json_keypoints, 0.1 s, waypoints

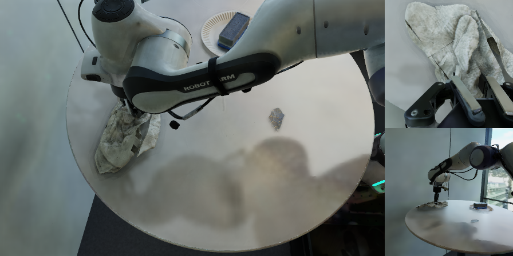R 755 -25 39, 11 -1 -99, -75 65 -9, 37. Camera 557 347 697, 4 -45 -89, -100 -8 0
{"arm": {"points": [741.5, -23.6, 158.0, 776.4, -43.2, 41.4, 733.4, -6.0, 36.2]}}

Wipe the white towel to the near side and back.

{"arm": {"points": [664.4, -31.2, 158.0, 684.3, -38.7, 39.4, 669.1, -25.5, 37.8]}}
